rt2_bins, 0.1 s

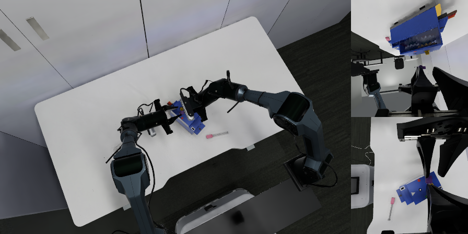R 390 -12 165, 11 44 -89, 99 -1 11, 3. L 401 31 163, 2 -89 -46, 99 -4 12, 27. Camera 132 192 1229, 23 -13 -96, -43 -90 2

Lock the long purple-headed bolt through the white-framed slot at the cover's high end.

0 128 128 128 128 128 128 255 128 129 128 128 128 128 176
